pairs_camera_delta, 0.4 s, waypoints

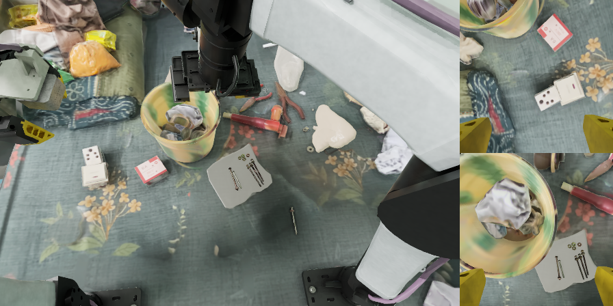R -30 -107 428, -15 18 97, 98 -11 17, 84. L -295 -66 389, 34 31 89, -7 95 -31, 69. Camera 552, 6 -45 -89

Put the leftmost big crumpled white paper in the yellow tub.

R: position x=+54 y=+20 z=-17 rotation rx=-3.1 ry=+2.4 rz=-1.2 grip=+1 | L: position x=+0 y=+0 z=+0 rotation rx=-0.1 ry=+0.0 rz=+0.0 grip=+1
